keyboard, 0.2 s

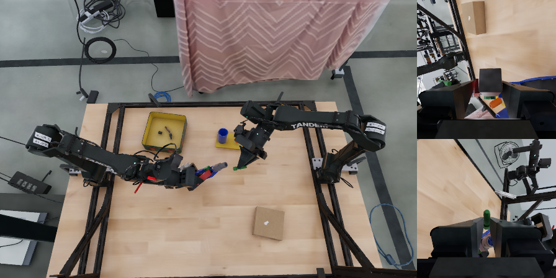R 111 808 285, -54 41 -73, -47 -87 -14, 7. L -41 862 247, 85 53 4, -53 83 17, 40. Camera 1019, 0 90 43, 100 0 0

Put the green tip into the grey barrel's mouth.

R> a10 r8 w8 k13 e7 l9 x7 L> x40
